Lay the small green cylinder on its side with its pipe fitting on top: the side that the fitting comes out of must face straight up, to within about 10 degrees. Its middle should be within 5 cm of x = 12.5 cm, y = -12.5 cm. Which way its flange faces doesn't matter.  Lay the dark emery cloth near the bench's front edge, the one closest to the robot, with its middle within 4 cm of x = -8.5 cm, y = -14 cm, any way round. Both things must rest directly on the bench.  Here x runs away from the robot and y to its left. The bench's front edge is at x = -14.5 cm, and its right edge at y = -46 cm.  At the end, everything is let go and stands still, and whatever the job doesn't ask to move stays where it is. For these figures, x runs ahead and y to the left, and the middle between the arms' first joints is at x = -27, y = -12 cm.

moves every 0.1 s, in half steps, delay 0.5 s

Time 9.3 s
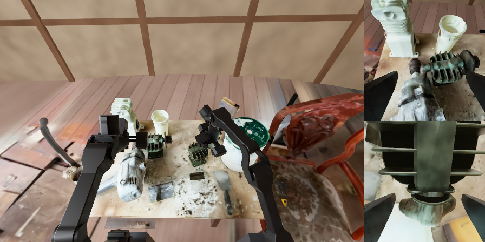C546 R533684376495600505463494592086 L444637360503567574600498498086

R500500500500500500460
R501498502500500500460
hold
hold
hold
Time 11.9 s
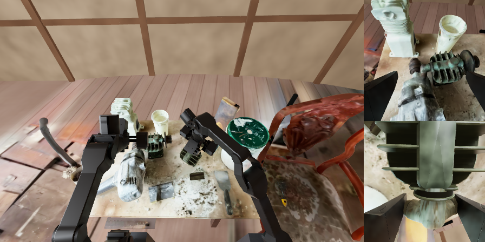C546 R518678376505596528420487559056 L444637360503567574600498498086

R499476490508484493490
R501466491513484494490
R501462491514484491490
R500464492514484491490
R501466491515486493490
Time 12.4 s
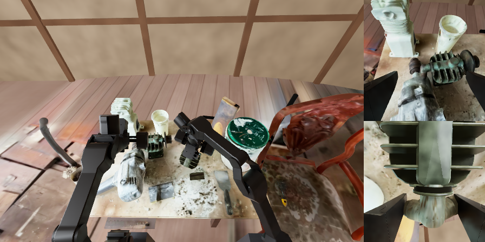C546 R514676372509594533409494541056 L444637360503567574600498498086

R503474495510492497490
R500484500
R501488502
R501490502
R500490500
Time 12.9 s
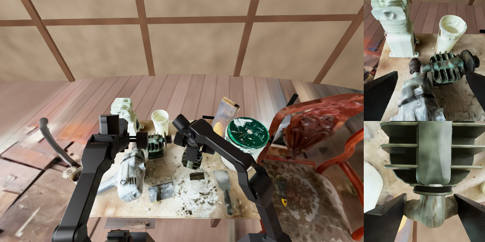C546 R514671370510591541404498528056 L444637360503567574600498498086

R498488501
R500492500
R501494502
hold
hold
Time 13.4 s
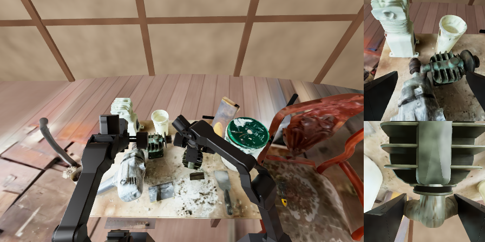C546 R514669369510590543403498525056 L444637360503567574600498498086

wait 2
R502500499507494502490
R500500500513486502490
R502502499520478504490
R500500500525474505490
R503500501528474504490
R501498502530472501490
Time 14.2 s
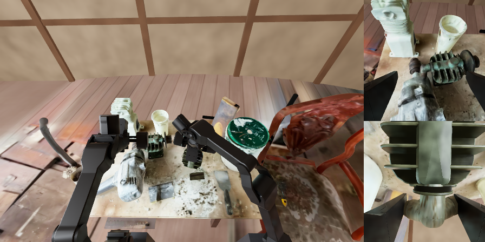C546 R514668369509589545403497525056 L444637360503567574600498498086

R503502501532474501490
R503504501534476500490
R502508499535478499490
R500514500535478497490
R503518501536480495490
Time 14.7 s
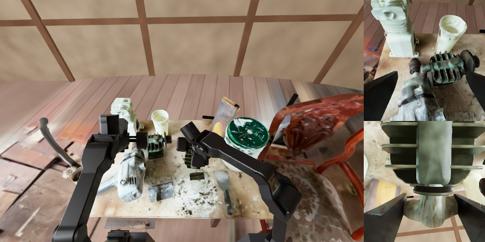C546 R515668369495579561401491504056 L444637360503567574600498498086

R503516501534484496490
R500508500522490497490
R500506500518492498490
R501508502519494500490
R501512502520494498490
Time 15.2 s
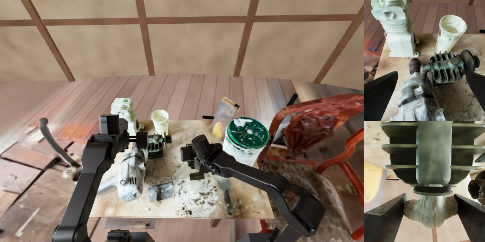C546 R516671369481560578402494480056 L444637360503567574600498498086

R500510500513496500490
R500508500506496500490
R499508503
R496508501504498501490
R498506501
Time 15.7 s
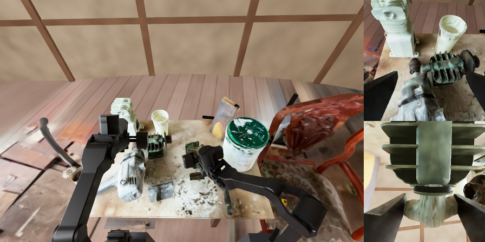C546 R516675369474544586404501471056 L444637360503567574600498498086

R501504502
R499504503
R498506501
R498506501
R500508500
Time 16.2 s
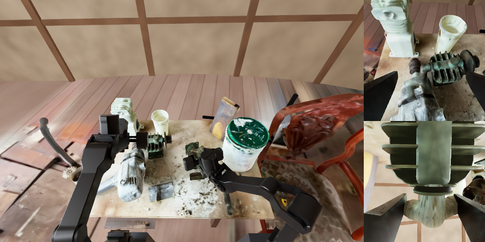C546 R516678369472540587405502469056 L444637360503567574600498498086

R500508500
R500512500
R500512500
R499514498
R499514498
